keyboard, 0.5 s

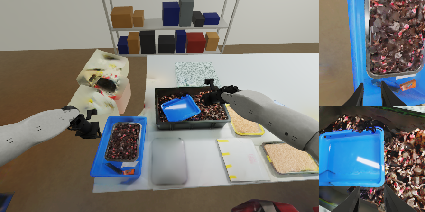R 246 658 623, -34 76 55, 91 12 39, 31. L -320 694 411, 21 97 13, 98 -20 -4, 22. Base. Camera 848, -1 75 66, 100 1 0

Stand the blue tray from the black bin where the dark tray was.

R> f5 s5 k1 L> x1
